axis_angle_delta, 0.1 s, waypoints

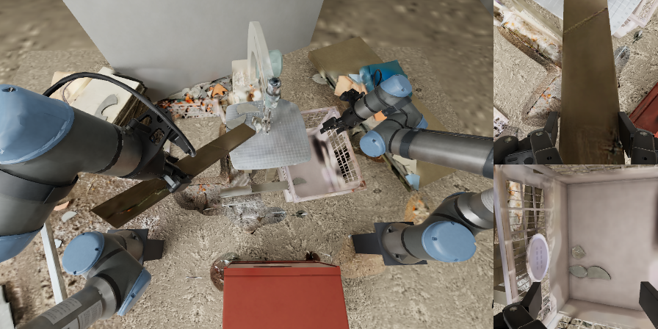R 461 -308 383, 5 34 -94, 16 -93 -33, 87. L 178 225 690, 21 -24 -95, -76 -65 0, 56. Camera 1 74 1143, 38 -2 -92, -3 -100 1

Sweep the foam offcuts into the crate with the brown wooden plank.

right position: 0.0 0.0 0.1; rotation: -0.93 0.20 -0.30 0.3; gripper: 8.7
left position: 7.3 6.8 0.5; rotation: -0.71 -0.19 -0.68 10.4; gripper: 1.6
